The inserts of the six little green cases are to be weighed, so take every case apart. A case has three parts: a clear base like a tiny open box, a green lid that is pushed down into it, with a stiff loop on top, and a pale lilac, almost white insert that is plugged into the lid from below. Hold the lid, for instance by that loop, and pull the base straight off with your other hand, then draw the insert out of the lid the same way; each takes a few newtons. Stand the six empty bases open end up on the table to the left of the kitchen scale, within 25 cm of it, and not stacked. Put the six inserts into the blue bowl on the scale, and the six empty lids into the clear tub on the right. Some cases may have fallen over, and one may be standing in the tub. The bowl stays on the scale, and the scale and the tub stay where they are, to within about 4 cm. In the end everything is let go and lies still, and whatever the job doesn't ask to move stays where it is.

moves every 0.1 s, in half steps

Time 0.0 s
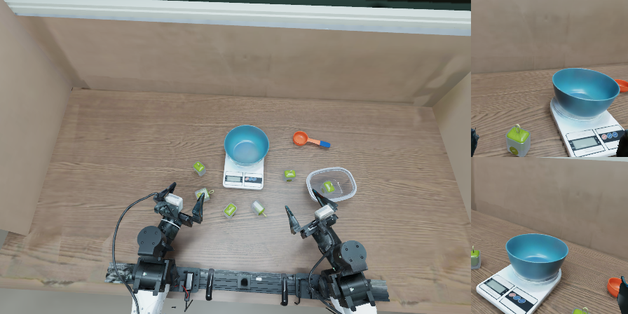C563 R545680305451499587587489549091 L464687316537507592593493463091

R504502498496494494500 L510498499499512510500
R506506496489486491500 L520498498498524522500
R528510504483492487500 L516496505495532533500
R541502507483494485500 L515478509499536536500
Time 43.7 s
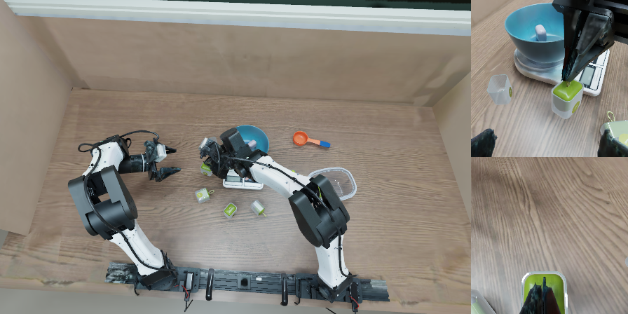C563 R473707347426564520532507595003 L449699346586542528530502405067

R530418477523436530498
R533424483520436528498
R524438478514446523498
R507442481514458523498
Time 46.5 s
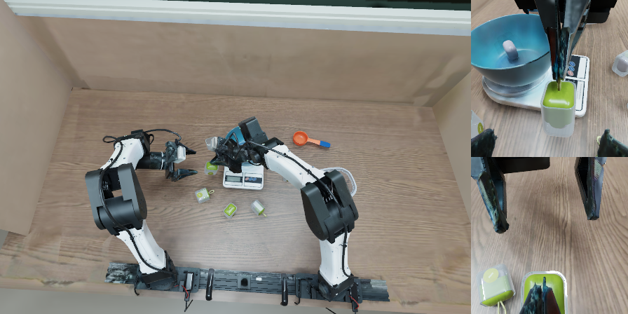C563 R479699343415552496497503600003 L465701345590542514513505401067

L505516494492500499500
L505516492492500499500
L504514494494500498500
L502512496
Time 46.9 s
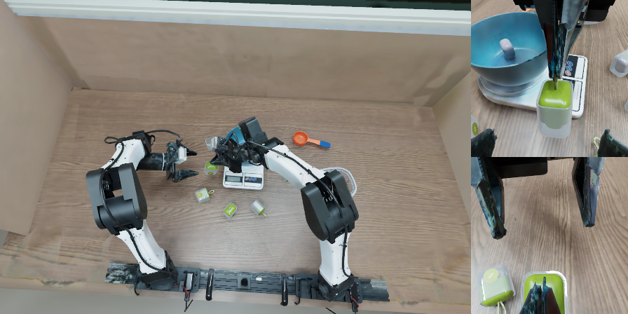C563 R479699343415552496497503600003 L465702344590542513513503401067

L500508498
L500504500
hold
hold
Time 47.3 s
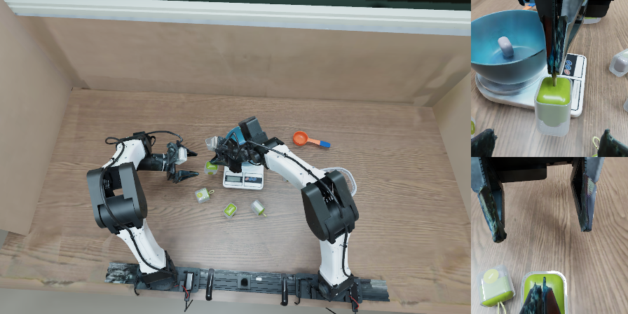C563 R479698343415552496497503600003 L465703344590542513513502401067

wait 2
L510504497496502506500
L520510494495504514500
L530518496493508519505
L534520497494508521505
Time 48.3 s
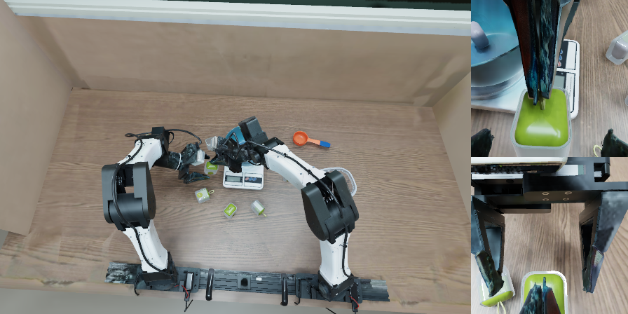C563 R479698343415552496497503600003 L475710344584554503504499400071

L504512502496500506500
L500506502
L498502502498500502494
L498500502500500502494
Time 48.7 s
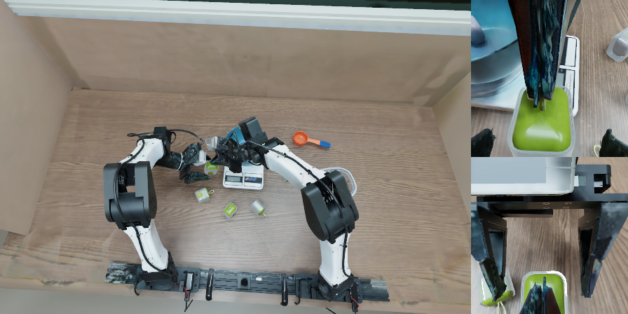C563 R479699343415552496497503600003 L475711344583556502504498400069

L498500502500500502493
L500498502500500500495
L500496502500500500494
L500496504
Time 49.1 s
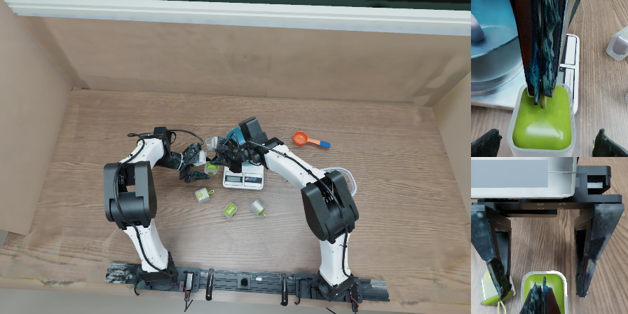C563 R479699343415552496497503600003 L475712343582557501504497400060

L500498504502500500460
L500496504502500500460
L500496504502500500463
L500496502502500500468
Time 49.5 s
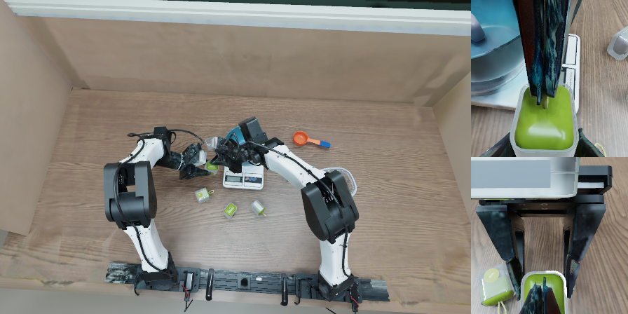C563 R479699343415552496497503600003 L475712344582557502504498400033

L500496502502500500468
L500496502502500500468
R498474502504500504498 L498510498498500502490
R496450504509498507498 L493520493495500506490
R498438506511498509498 L487528491493498509490
R500426506511498511498 L479536492491496511490
R504408506511496511498 L473542490493498513490
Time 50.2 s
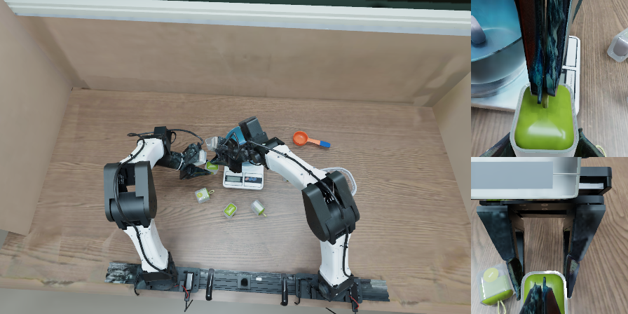C563 R479698343415553496497502600003 L476711344583556502503498400033

R509392507511496513498 L469548488495500512490
R511376507511496515498 L455546496495498512490
R511380507511496513498 L446530506495494506490
R504424504505496508498 L463514509494486496490
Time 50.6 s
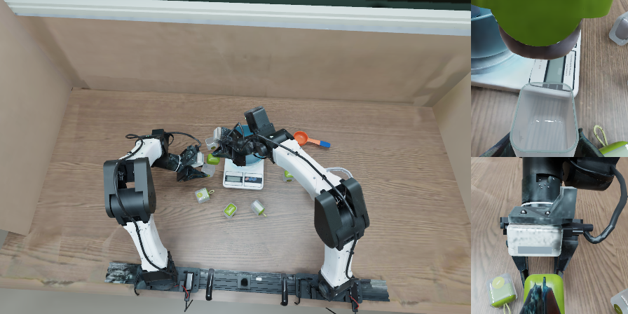C563 R482683343413550498497499600003 L471717344580560501506493400033

R498462504502496506498 L483508509491482489490
R506494496499492508498 L497508518488474481490
R513508489495488510498 L502510526484464475490
R526532478489478517498 L502518528479458470490
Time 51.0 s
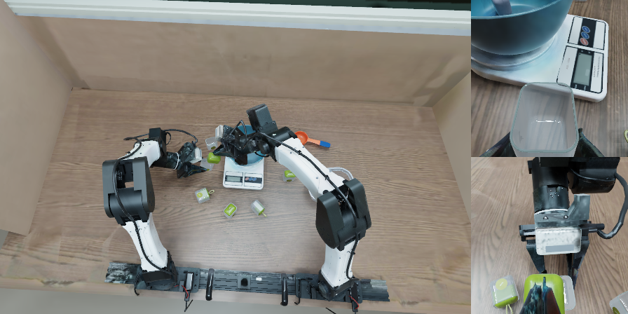C563 R483682343412547496495500600003 L470718351582555513516498401033

R536554469484470521498 L502522526473454466490
R534544469490464529498 L506532524473456464490
R528536474499458536498 L511540517473460464490
R522532474494464531498 L513552509477466468490
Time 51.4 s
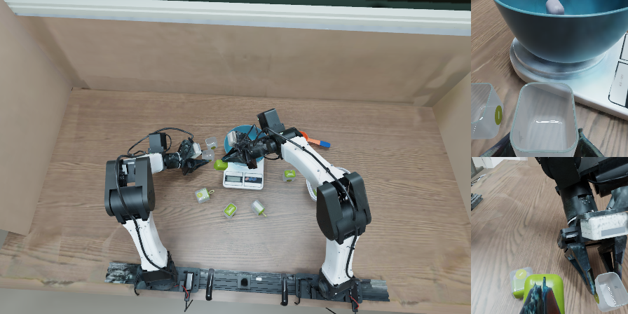C563 R490688338409537480481505598003 L471722361584543534536503407033

R514522479494472527498 L510560503482472471490
R504500494502482522498 L510558495484482477490
R496490504505490518498 L509556487483490483490
R495492508503494512498 L507544481485496489490
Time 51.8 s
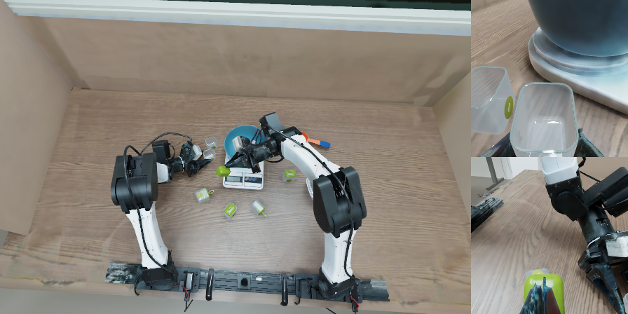C563 R492689335409531472472504596003 L472729365583535543545500411033

R495500510501496508498 L505534482489498493490
R497502510499496508498 L504524480492500495529
R497504510496498506498 L504518480492502495529
R499506508 L504514480492502497523
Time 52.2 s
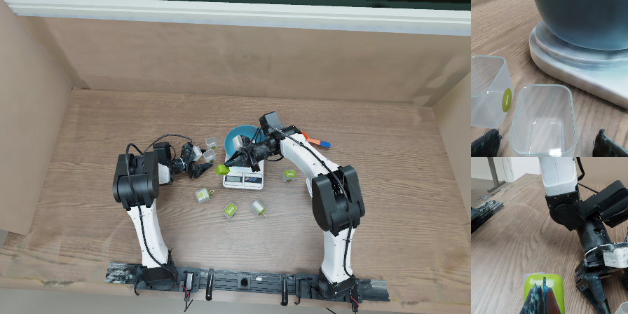C563 R492689336409528471471503596003 L472731365584534543546498411060

R498504504 L504512480494502496500
L502512480494502496500
L502512480494502496500
L486488481504502500500
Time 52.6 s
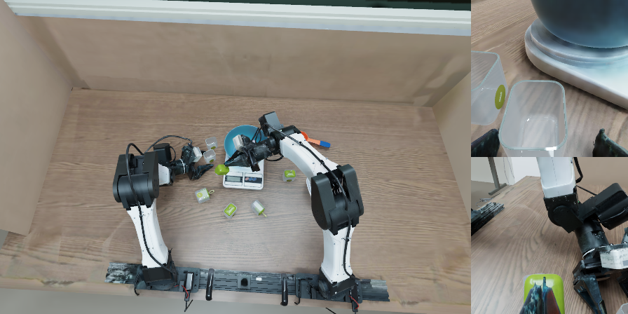C563 R491689337408527471471503596003 L472732363584534542546496411060

L469460486514502501500
L457430495518504505500
L446404506525502506500
L455380512531504508500
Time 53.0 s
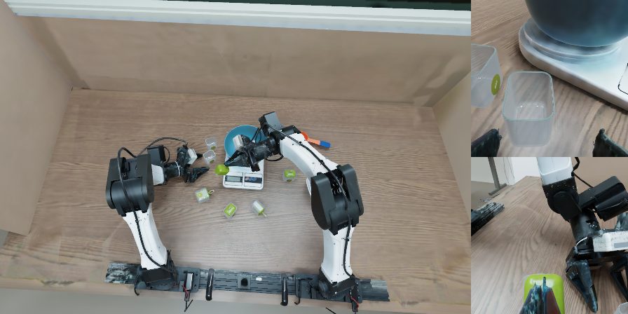C563 R491689337408527471471503596003 L468727359585535539545491411060

L467372511531508510500
L491392487527510508500
L508412469525512508500
L520434446516512505500
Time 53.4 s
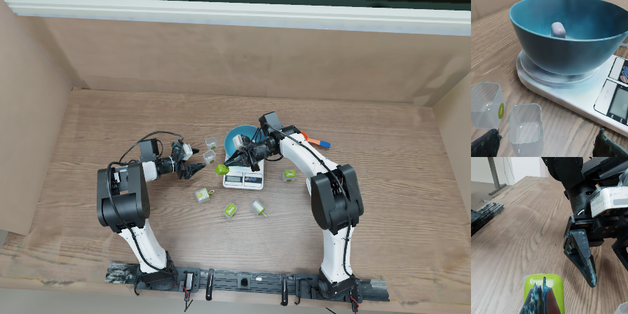C563 R491689337408527471471503596003 L467714355586535537541495409060

L527448432512512505500
L532448429510514505500
L536446429510514505500
L537446433510512503500
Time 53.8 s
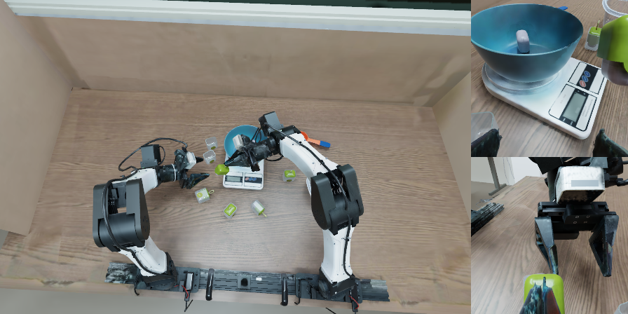C563 R491689337408527471471503596003 L473709343588536531536493407060

L535452439508508503500
L526462454504506502500
L528476470
L531488483502502502500
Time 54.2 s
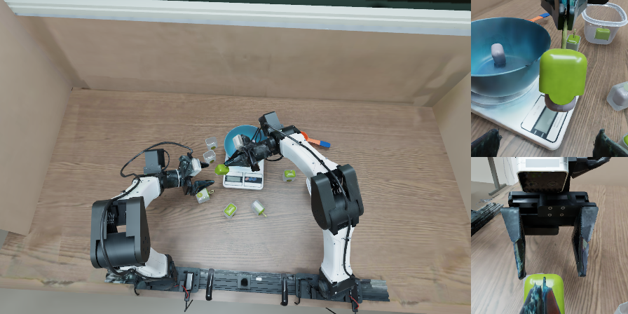C563 R491689337408527471471503596003 L478704335589536527531495405060

L533492487
L525494492500500504500
L518492495
L510492497
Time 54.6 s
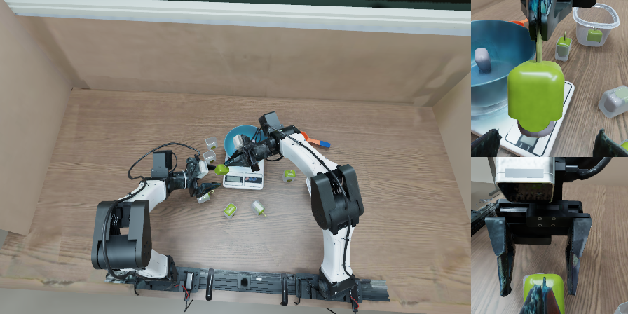C563 R491689337408527471471503596003 L483705334590536524529493404060

L508494503504496504500
L507496509506496504500
L509498511504498504500
L509502509
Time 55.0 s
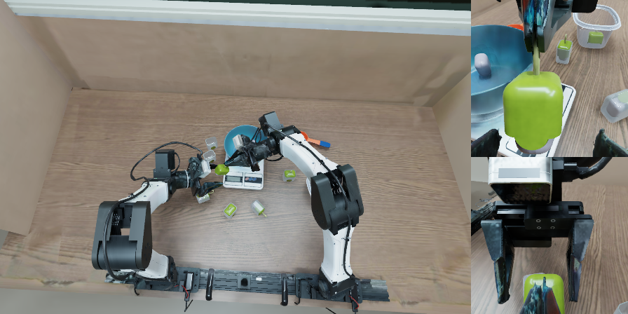C563 R491689337408527471471503596003 L485704334590535525528496404060

L505504510
L499504508502496504500
L497502508502496504500
L496502506502496504500
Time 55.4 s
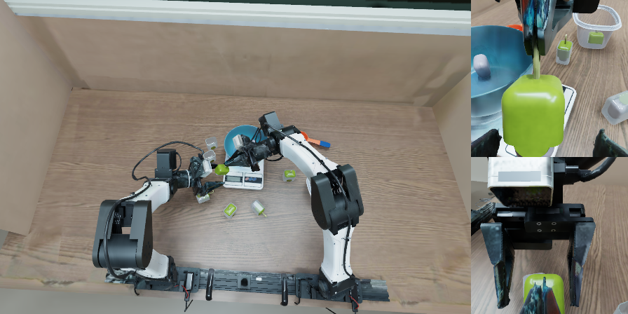C563 R491689337408527471471503596003 L486705335590535525528496404060

L496502506
L496502504
L498502504
hold
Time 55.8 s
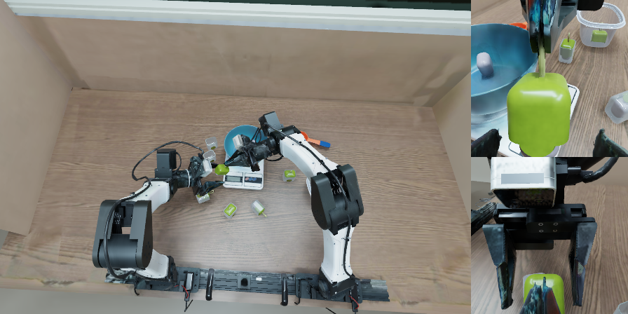C563 R491689337408527471471503596003 L486705335589536526530496405060

hold
hold
hold
hold
hold
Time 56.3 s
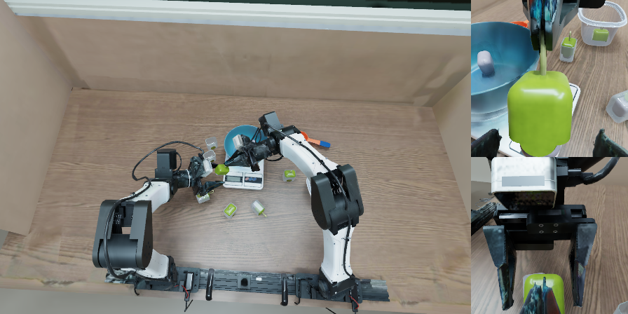C563 R491689337408527471471503596003 L486705335589537527530496405060

L500496498502500500460
L500496498502500500460
L500496500502500500461
L502494496500502498478
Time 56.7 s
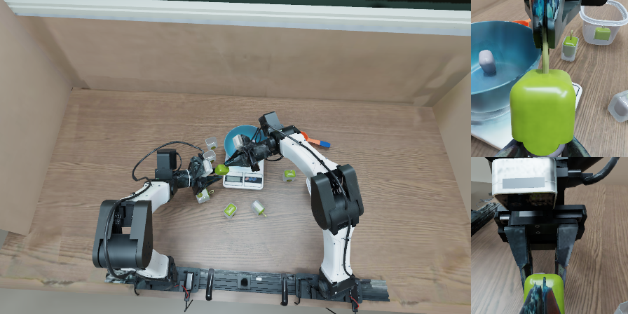C563 R491689337408527471471504596003 L485706336589537527531497405021

L502494498500502498480
L500494498500502498480
L500494498500502498480
L502494498
L502494500
L502494498
L502496498
L500496500
L502496500
L502496500
L502496500
L500496500
L500496500
L502496500
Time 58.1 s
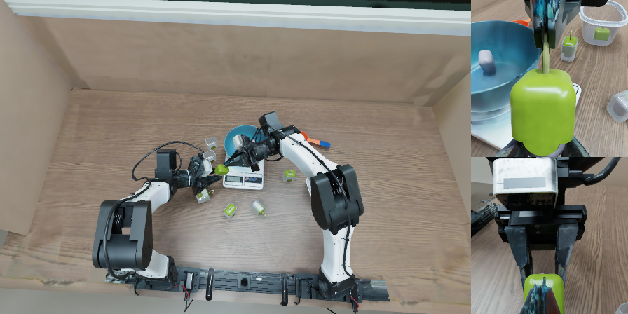C563 R491689337408527471471504596003 L485705336589537527531496405021

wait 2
R504478506506500504498 L494518495494498502490
R507454511511500509498 L487538491488494505490
R511438513513500513498 L483546491487492509490
R515426515513500515498 L481556491485490511490
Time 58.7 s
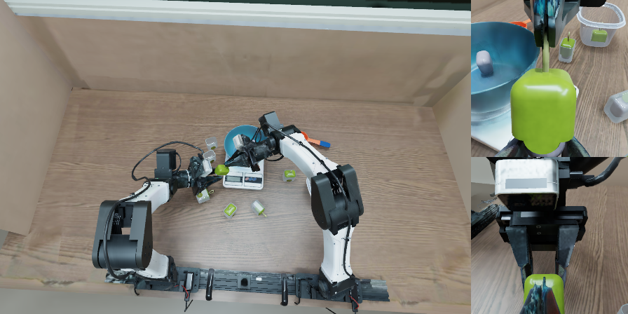C563 R492688336408527470470505595003 L485705335590536526530495405021

R522424520517500517498 L481560491487490513490
R526422528522500518498 L477564494487488513490
R530428526509502511498 L475566494487486515490
R527442514488502503498 L472558502489486515490
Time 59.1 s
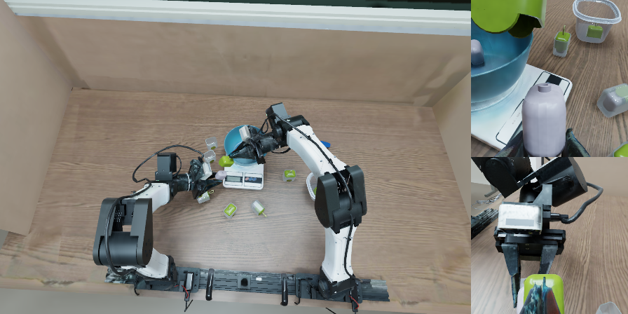C563 R496679340407526473472501596003 L485709333590537524530491405021

R540466501484512495498 L479534518495484518490
R556488493485522491498 L486514531500482522490
R577498484483534485498 L491498541498478526490
R585490479483540483498 L492482549498474530490
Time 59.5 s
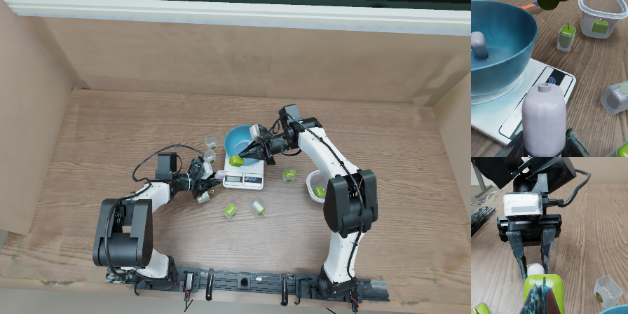C563 R505680340406530483484506598003 L485708334587541526533490406021

R589488483482544481498 L496472554497470532490
R589498485478544480498 L496474552493466535490
R589510489478546480498 L496476552489464537490
R588514491480546480498 L494476555487462537490
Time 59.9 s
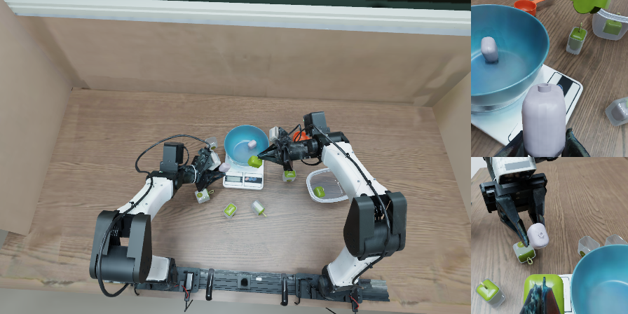C563 R519681339408539503508511599003 L488702337580553529540488409021

R590514491480546480498 L493474557489462537490
R590512491480546480498 L493474557491460537490
R590514491482546479498 L493486559489460537490
R590514491482546479498 L495496559487460537490
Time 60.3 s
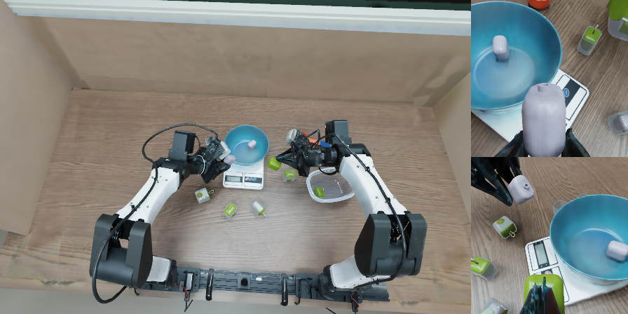C563 R534684339416550521532516593003 L492696341570565530550486414021

R589516489482546479498 L495506563485460539490
R589516489482546479498 L495518563483460539490
R591518487482548479498 L495520563485460539490
R591520485480548482498 L495514563487462539490
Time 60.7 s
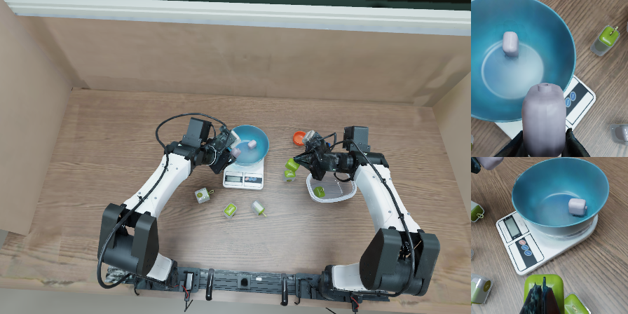C563 R548686339429561536555515582003 L496694346558577528560484422021

R591522483480548482498 L497512564489462539490
R591522481478548482498 L500514568491462539490
R591522481478548480498 L500518568491462539490
R591520481480548480498 L499520566491464539490
